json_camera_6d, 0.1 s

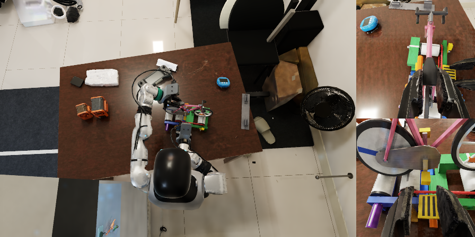R 31 29 1020, 4 -78 62, 98 14 12, 28. L 7 -75 949, 82 27 51, -12 94 -30, 18. Camera 1078, -1 -31 -95
{"right": {"position": [0.031, 0.029, 1.020], "rotation": [0.180, -0.604, -0.776, 0.983, 0.141, 0.118], "gripper": 0.028}, "left": {"position": [0.007, -0.075, 0.949], "rotation": [0.563, -0.186, -0.805, -0.122, 0.945, -0.304], "gripper": 0.018}}

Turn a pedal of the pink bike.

{"right": {"position": [0.040, 0.019, 1.032], "rotation": [0.186, -0.603, -0.775, 0.979, 0.181, 0.094], "gripper": 0.028}, "left": {"position": [0.007, -0.075, 0.949], "rotation": [0.563, -0.187, -0.805, -0.122, 0.945, -0.304], "gripper": 0.000}}
